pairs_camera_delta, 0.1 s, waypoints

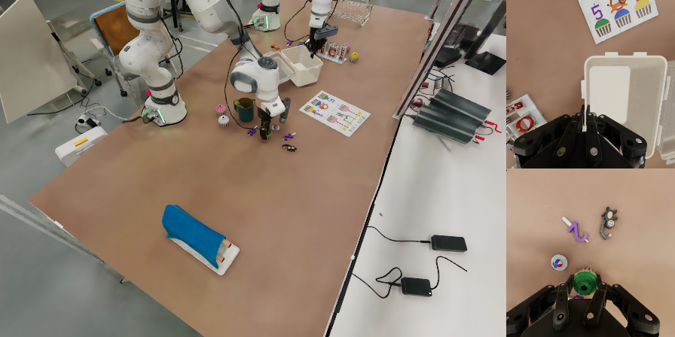R 58 -160 1148, 3 59 81, -23 79 -57, 53. L 324 -615 1366, 1 60 80, -92 32 -23, 6. Camera 858, -3 -59 -81

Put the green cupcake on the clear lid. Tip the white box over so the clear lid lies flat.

R: position x=+1 y=+1 z=+1 rotation rx=-0.1 ry=+0.1 rz=+0.1 grip=+1 | L: position x=+20 y=+40 z=-30 rotation rx=+1.0 ry=+11.0 rz=+13.3 grip=-6
